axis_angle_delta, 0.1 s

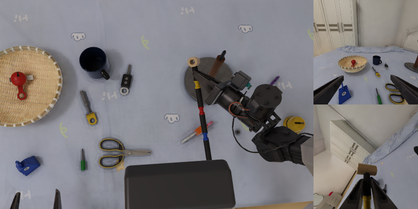R 410 -92 285, 72 67 -16, 34 -55 -76, 14. L 143 333 220, 96 0 -29, 0 -100 2, 94. Camera 168 32 1002, 23 -2 -97, -8 -100 0

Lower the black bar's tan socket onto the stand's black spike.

right position: 1.0 -1.6 1.0; rotation: 0.58 0.36 -0.73 9.6; gripper: 0.0
